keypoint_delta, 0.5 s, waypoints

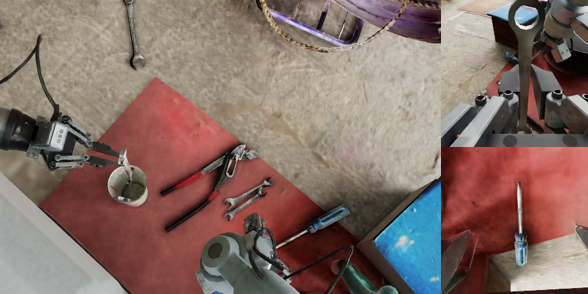R 114 1279 92, 33 93 17, -46 1 89, 101. L -170 1039 217, 92 35 -20, -21 -1 -98, 12. Camera 1362, 0 97 23, 100 0 0

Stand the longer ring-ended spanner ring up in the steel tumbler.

R500500501503500495499500503 L497517499505494507500493484
